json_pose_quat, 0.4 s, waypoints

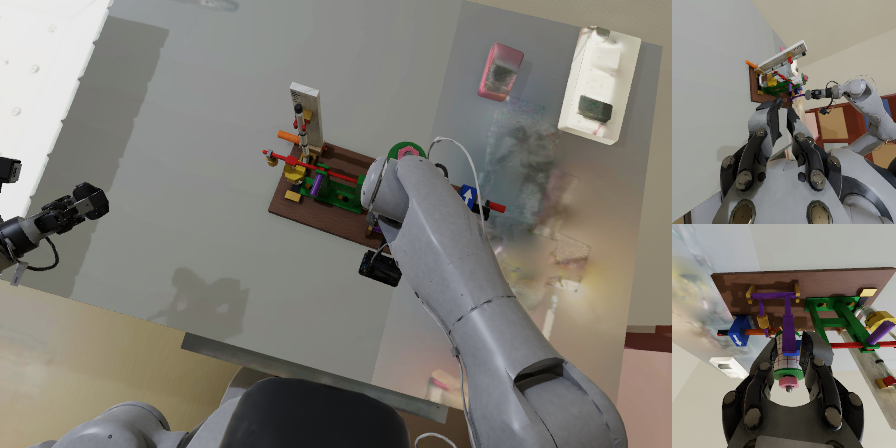R 454 -40 212, 10 -1 -100, 8 100 0, 30. L 335 438 304, 74 -63 -24, -15 -49 86, 5. Camera 242 4 1031, 21 6 -98, 26 -97 0
{"right": {"position": [0.454, -0.040, 0.212], "rotation": [0.050, 0.039, 0.998, -0.001], "gripper": 0.030}, "left": {"position": [0.335, 0.438, 0.304], "rotation": [0.482, 0.773, 0.146, 0.386], "gripper": 0.005}}

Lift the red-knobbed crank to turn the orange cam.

{"right": {"position": [0.452, -0.068, 0.256], "rotation": [0.046, 0.103, 0.993, 0.044], "gripper": 0.031}, "left": {"rotation": [0.482, 0.772, 0.146, 0.387], "gripper": 0.000}}
